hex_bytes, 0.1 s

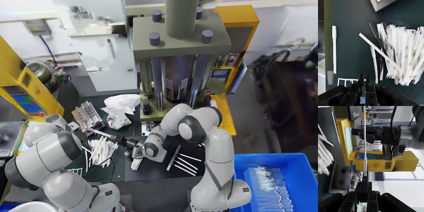R -317 1135 481, -93 2 36, -2 -100 1, 16. L -564 1195 426, 0 99 -12, 99 1 14, 8. Camera 1327, -2 85 53, 100 2 0

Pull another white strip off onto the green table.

800800800800800800FFF83881183D7DF80C71ADFF
